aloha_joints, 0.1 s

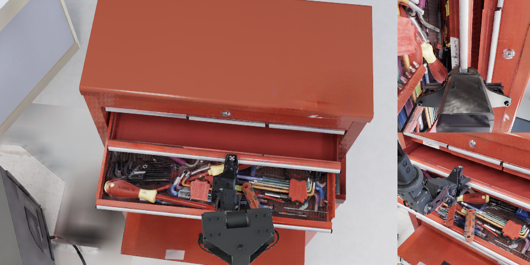R joints 8 13 65 12 -56 -93, 302 12 184, 93 -5 -37, 37 -2 93, 11. Camera -112 57 1305, 39 2 -92, 6 -100 0
[0.134, 0.228, 1.136, 0.201, -0.974, -1.618, 0.22]

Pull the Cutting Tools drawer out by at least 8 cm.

[0.190, 0.183, 1.269, 0.250, -1.066, -1.602, 0.00]
